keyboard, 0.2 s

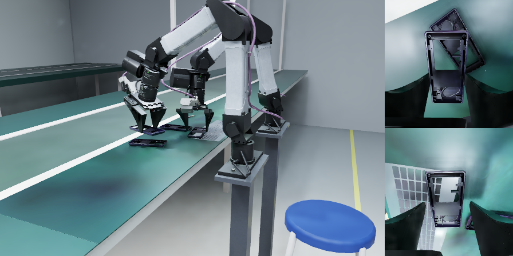R 18 319 1201, -6 97 -24, -97 0 23, 73. L -148 273 1046, -28 92 29, 70 -1 72, 54. Camera 348, 0 26 97, 100 0 0

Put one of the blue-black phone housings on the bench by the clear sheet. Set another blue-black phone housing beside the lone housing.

R> f5 x1 L> x41
